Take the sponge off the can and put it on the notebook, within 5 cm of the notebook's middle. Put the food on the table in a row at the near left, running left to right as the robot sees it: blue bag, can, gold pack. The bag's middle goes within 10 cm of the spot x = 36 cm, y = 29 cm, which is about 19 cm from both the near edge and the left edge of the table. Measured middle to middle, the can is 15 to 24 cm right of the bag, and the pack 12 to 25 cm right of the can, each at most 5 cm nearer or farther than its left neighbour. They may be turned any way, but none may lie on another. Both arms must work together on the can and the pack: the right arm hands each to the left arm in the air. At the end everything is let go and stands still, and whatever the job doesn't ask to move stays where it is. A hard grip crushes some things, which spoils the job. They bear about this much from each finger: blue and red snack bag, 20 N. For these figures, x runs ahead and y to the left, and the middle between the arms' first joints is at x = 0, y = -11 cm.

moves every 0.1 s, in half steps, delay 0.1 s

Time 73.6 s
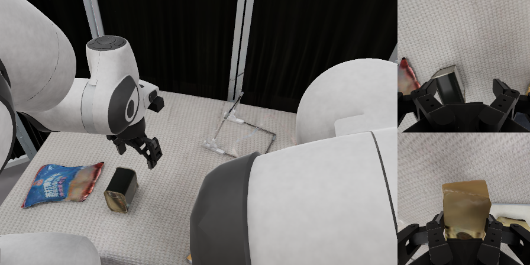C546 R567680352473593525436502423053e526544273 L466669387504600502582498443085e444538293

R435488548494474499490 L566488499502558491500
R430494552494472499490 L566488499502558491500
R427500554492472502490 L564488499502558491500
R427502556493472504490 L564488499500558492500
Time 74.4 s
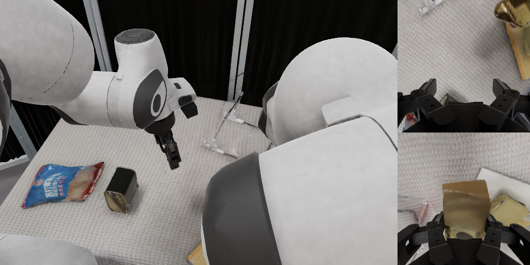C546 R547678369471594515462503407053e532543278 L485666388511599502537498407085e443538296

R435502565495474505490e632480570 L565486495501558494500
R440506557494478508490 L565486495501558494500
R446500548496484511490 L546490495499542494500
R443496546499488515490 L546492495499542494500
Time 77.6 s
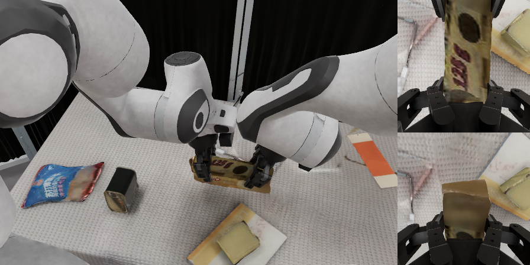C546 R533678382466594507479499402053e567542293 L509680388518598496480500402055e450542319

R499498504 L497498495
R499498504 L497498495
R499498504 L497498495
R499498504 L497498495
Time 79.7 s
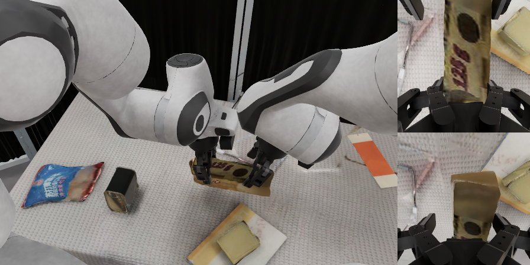C546 R532674384460591508479499402084e562541291 L509680386516599496478500403055e450542318

R550446484498498484500 L498498509
R559442480500498482500 L492500508500512498490
R565440479500500484500 L485502508500530498490
R568448474501500487500 L481504505500546498490
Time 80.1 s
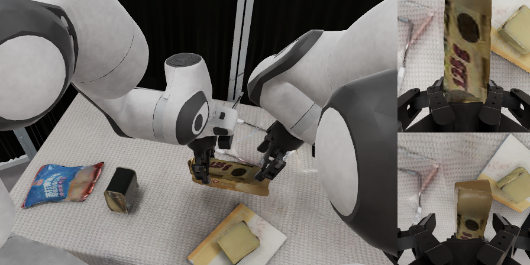C546 R540667383463593506480499402084e545540285 L507681386516599495473499404055e449542318

R569456471503500493500 L479506507500552498490
R569464471 L479506507500554498490
R569468469 L481506508500556498490
R564470468 L482506510500558498490
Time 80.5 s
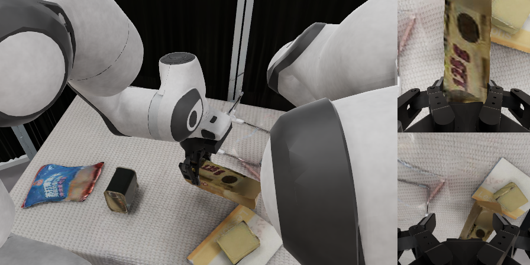C546 R552661381465594507479500402084e538541281 L503682385514599490449499414055e449542318

R564472466 L480506513500558498490
R544480469 L481508515500558498490
R527486473499498494500 L481508515500558498490
R509492475499498494500e469506483 L481512515500560498490
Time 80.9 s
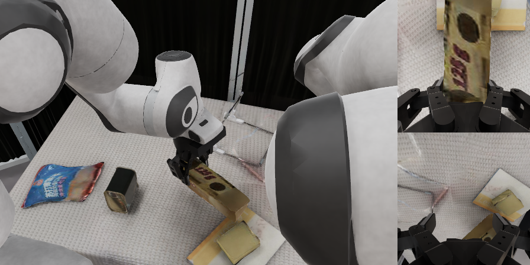C546 R560658380464593509478501402084e539541280 L498682385511599487427499432055e448542319

R501494477496496493500e469506483 L483514514500560498490
R499494478497496495500 L485518516500558498490
R497494478497498495500 L487520515500558498490
R498494482 L489526515498558499490
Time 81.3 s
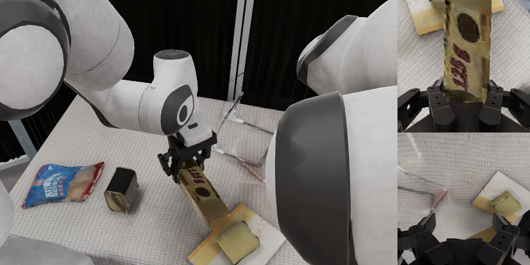C546 R560658379464593507479499402084e538541280 L494683385507599485410499456055e447542319

R501494485501500494500 L492530516498558499490
R502498489 L493534516498558499490
R503500493 L498538517497560497490
L502540518495560497490
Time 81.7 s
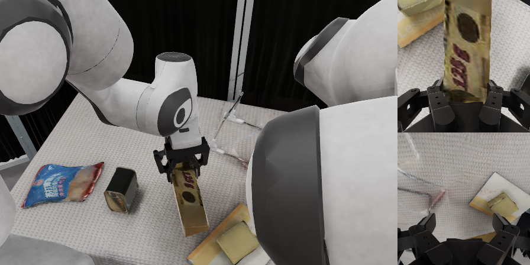C546 R560657377468594507480500402084e535541278 L491686385501599484401499487055e448543322

L505542519497560497490
R497502505 L508546519498556499490
R495500505 L512552518498552499490
R496500507 L515562519497536497490
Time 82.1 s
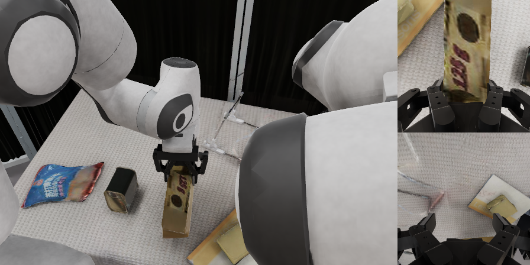C546 R560657377468594507480500402084e534542278 L489690385496598483401498511055e448544326

R495500505 L519572518499522494490
R497502505 L519568520499512494490
R497502505 L517562521499508496490
R497502503 L517552521501506496490
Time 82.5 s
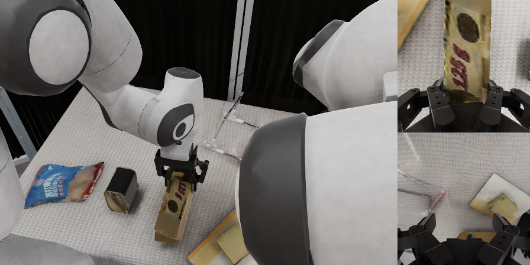C546 R560657377467594507479500402084e534542278 L489698384495598482402498519055e449547332

R499502502 L520546522501504496490
L519536520503504495490
L519528518
L519522518503504497530
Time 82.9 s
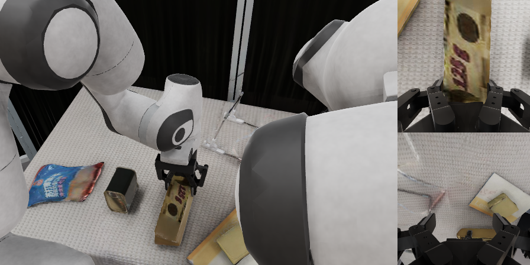C546 R560657377467594507479500402084e534542278 L489700385495598482402499519055e450549335

L518520516501504498530
L518518516501504498530
L516518515501502498524
R501498504 L511494514501502498511
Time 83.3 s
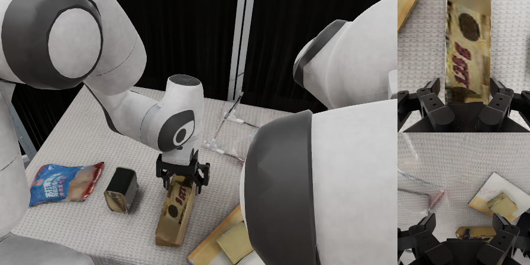C546 R559658377466594507479500402084e535541278 L491701386496598483402499520085e450550336

R501498504 L507470511
R501498504 L503436512
R501498504 L500408510
R501498504 L497392505
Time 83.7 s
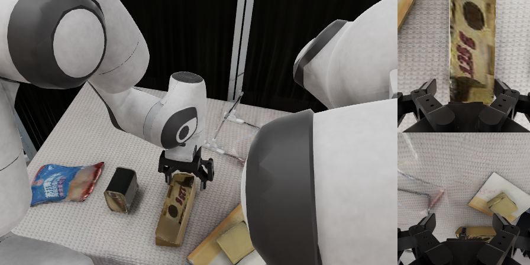C546 R559658377466594507479500402084e535541278 L492699390496599484402499521085e450549336

R501498504 L498392499
R501498504 L496404493
L496432484
L496446482493498497500
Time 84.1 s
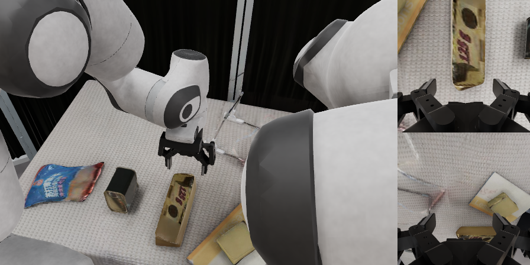C546 R560657377466594508479500402084e535541278 L493685393495599486402498521085e449545328

L496454482493498497500
L496456482493498497500
L498456484495500497500
L498458482
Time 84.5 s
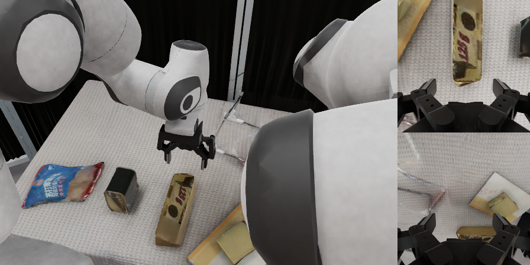C546 R560657377466594508479501402084e535541278 L493682394495599485402498521085e448544326

L497458480495500497500
L497458480493498497500
L497458480493498497500
L497464480495500497500
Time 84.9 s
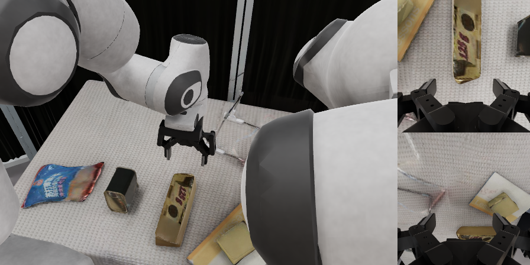C546 R560657377466594508479501402084e535541278 L493679394495599485402498521085e448543324

L497472480
L497476478495500497500
L496480476493498497500
L496480476493498497500
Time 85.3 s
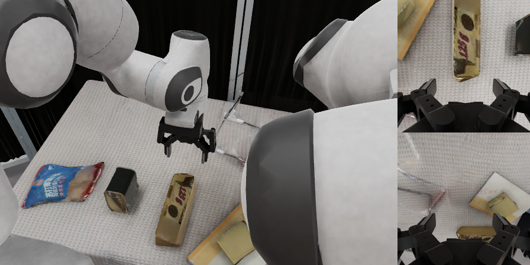C546 R560657377466594508479500402084e535541278 L493678395495599485402498521085e448543323

L496480476495498497500
L496482482
L495486487
L493494489
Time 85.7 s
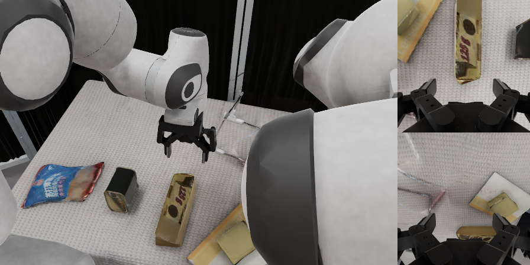C546 R560658377466594508479500402084e535541278 L493676393496598483402500520085e447542322

L496500491
L496504493
L500506498
L500504502
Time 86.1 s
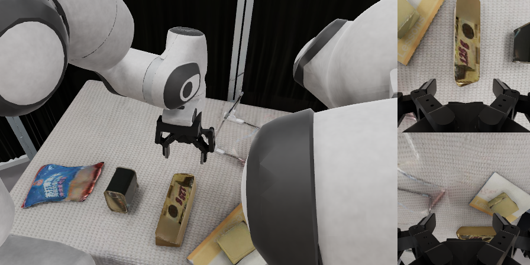C546 R560658377466594508479500402084e535541278 L492675391496598483402500520085e447542320

L503502503
L503502505
L503502505
L503502505
L503502505
L503502503
L503502503
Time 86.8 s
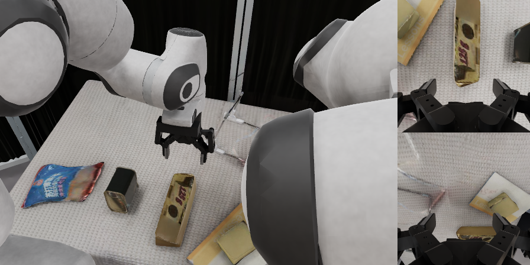C546 R560658377466594508479500402084e535541278 L492675391496598483402500520085e447542320

hold
hold
hold
hold
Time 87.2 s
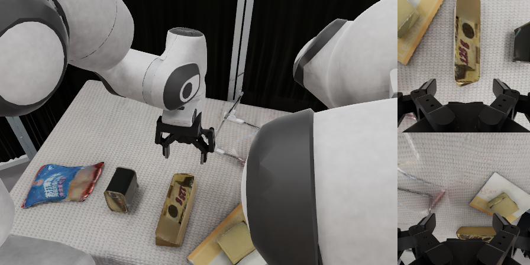C546 R560658377466594508479500402084e535541278 L492675392496599483402500520085e447542320

hold
hold
hold
hold
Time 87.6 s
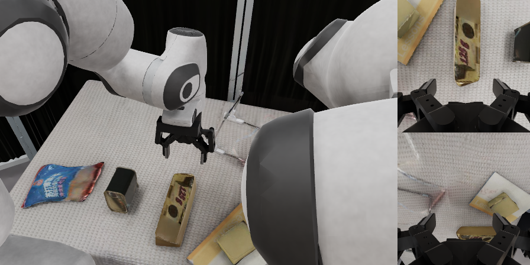C546 R560658377466594508479500402084e535541278 L492675392496599483402500520085e447542320

hold
hold
hold
hold
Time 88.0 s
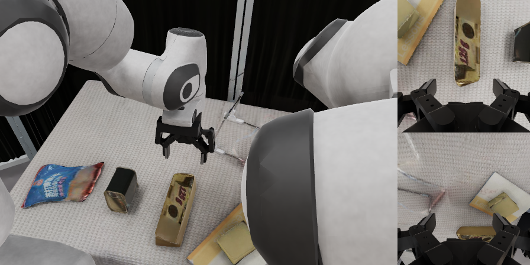C546 R560658377466594508479500402084e535541278 L492676392496599483402500520085e447542320

done
